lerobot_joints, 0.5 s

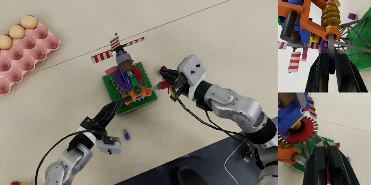R joints -34 -41 3 -22 61 55 -6, 356 -90 143, 76 53 -38, 53 -84 -11, 2. L joints -38 53 -42 9 29 -31 9, 325 57 110, 55 -83 -12, -25 -2 -97, 8. Camera 141 53 829, 26 -9 -96, -33 -94 0
{"right_j1.pos": -34.4, "right_j2.pos": -40.7, "right_j3.pos": 3.0, "right_j4.pos": -22.0, "right_j5.pos": 61.0, "right_j6.pos": 55.2, "right_j7.pos": -6.1, "right_grip.pos": 3, "left_j1.pos": -38.0, "left_j2.pos": 52.9, "left_j3.pos": -42.5, "left_j4.pos": 8.6, "left_j5.pos": 28.5, "left_j6.pos": -31.4, "left_j7.pos": 8.6, "left_grip.pos": 10}

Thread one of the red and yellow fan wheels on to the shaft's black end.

{"right_j1.pos": -35.6, "right_j2.pos": -39.0, "right_j3.pos": 4.3, "right_j4.pos": -22.8, "right_j5.pos": 61.3, "right_j6.pos": 56.1, "right_j7.pos": -8.4, "right_grip.pos": 0, "left_j1.pos": -37.8, "left_j2.pos": 53.3, "left_j3.pos": -42.5, "left_j4.pos": 8.1, "left_j5.pos": 28.4, "left_j6.pos": -30.7, "left_j7.pos": 8.3, "left_grip.pos": 0}
